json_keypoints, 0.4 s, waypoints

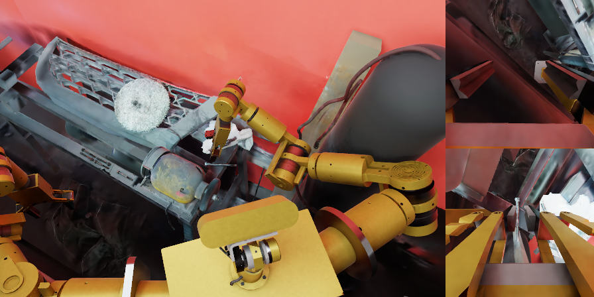R 482 -61 68, -1 21 -98, 96 -27 -7, 16. L 351 489 189, 2 0 -100, 0 -100 0, 91. Camera -170 87 1255, 49 -14 -86, -27 -96 0
{"right": {"points": [483.6, -86.5, 185.0, 465.2, -56.3, 68.9, 499.7, -66.1, 66.4]}, "left": {"points": [349.0, 489.1, 309.0, 351.3, 433.5, 189.1, 351.6, 544.5, 189.1]}}

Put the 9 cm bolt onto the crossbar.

{"right": {"points": [550.4, -141.4, 180.0, 536.0, -126.1, 60.5, 571.8, -129.9, 61.1]}}
